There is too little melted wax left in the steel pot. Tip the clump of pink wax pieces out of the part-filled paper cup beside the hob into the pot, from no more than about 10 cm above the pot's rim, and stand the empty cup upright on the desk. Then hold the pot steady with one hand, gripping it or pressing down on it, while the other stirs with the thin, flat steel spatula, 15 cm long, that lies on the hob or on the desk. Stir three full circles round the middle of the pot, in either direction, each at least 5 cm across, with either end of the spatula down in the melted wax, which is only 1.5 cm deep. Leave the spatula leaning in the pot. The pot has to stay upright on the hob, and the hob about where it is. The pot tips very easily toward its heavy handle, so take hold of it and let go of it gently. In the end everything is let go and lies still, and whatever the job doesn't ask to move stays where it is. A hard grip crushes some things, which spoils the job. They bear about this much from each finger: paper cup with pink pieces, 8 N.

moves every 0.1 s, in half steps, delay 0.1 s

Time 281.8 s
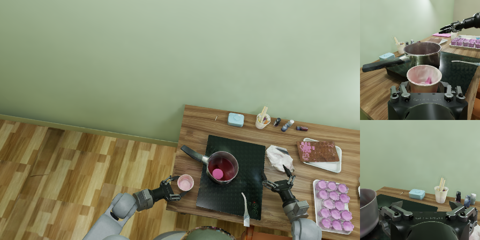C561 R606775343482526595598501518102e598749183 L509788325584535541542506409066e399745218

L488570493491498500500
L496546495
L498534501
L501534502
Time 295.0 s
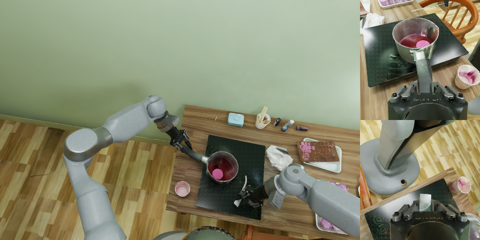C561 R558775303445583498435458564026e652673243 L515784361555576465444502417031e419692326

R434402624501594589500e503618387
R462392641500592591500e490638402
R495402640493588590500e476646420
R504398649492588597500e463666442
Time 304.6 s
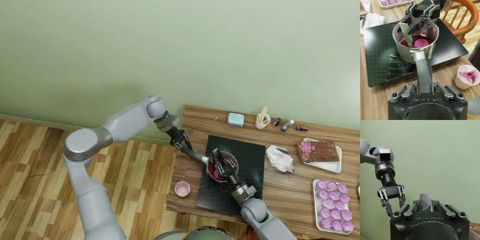C561 R540766358452497588587514548026e625750217 L515784361555576465444502417031e419692326

R512502512495502503490
R507504510
R502504508
R500506504
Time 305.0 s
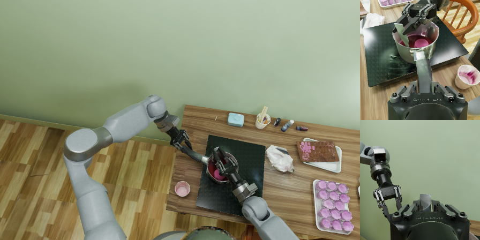C561 R542767360453498588587516547026e625750218 L515784361555576465444502417031e419692326

R500504500
hold
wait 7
R500500500500500500521 L500500500500500500536
R500500500500500500521 L500500500500500500536
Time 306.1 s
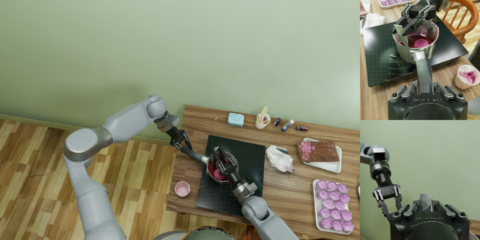C561 R542767361453498588587516547028e625750218 L515784361555576465444502417035e419692326

R500500500500500500516 L500500500500500500527
L502500499500500500509
hold
hold
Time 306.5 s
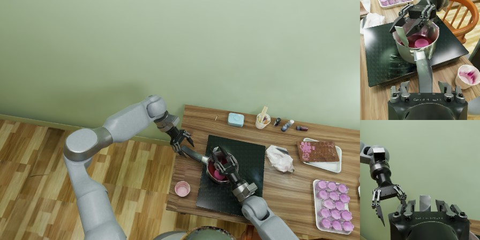C561 R542767361453498588587516547046e625750218 L515784361555576465444502417065e419692326

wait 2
R505500493 L495492503
R508498485 L491482504
R516486465 L482460513
R524472453 L474444519
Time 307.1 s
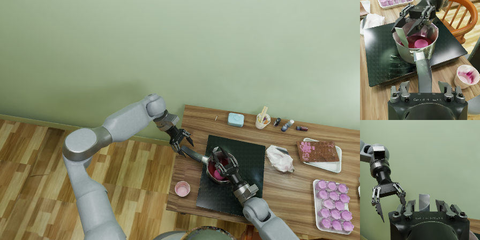C561 R543767358453499588587516547046e627748216 L514782362554576464444502417065e418690325

R530452443 L471422523
R529436437 L471410523
R519442448 L478422520
R511458463 L485444514
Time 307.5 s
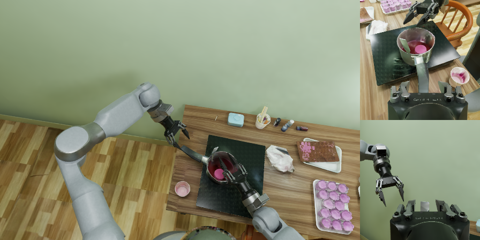C561 R550758348453499588587516547046e635735210 L509767365555576464444502417065e415684324

R506478481 L490474507
R501490493 L495490504e499484498
Le500488500
hold
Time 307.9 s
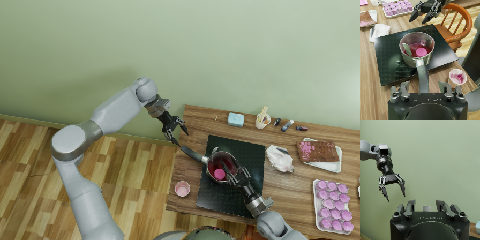C561 R551754344452499588587516547046e638728208 L507761367555576465444502417065e414681323

hold
hold
hold
hold
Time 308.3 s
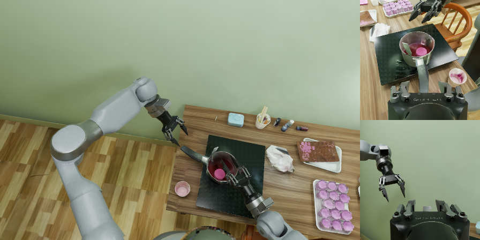C561 R551754344453499588587516547046e639728208 L507761367555576465444502417065e414681323

hold
hold
hold
hold
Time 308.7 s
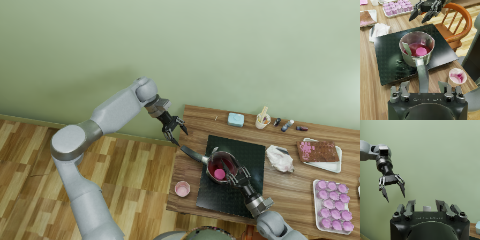C561 R551754344453499588587516547046e639728208 L507761367555576465444502417065e414681323

hold
hold
hold
hold
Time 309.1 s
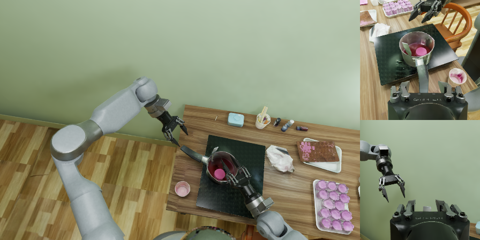C561 R551754344453499588587516547046e639728208 L507761367555576465444502417065e414681323

done
